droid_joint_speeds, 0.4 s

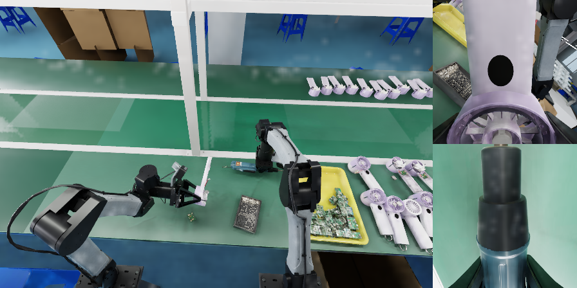R joints 10 134 118 -76 0 105, 440 -238 54, -3 -1 -100, -100 9 3, 30. L joints -25 98 33 56 69 -35, 249 21 154, -7 -100 -6, -72 1 69, 63. Camera -57 -54 832, 63 2 -78, 5 -100 1

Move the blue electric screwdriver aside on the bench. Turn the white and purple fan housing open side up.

[0.00, 0.01, -0.03, 0.03, 0.00, 0.00, 1.00, 0.00, 0.00, 0.00, 0.00, 0.00, 0.00, 0.67]
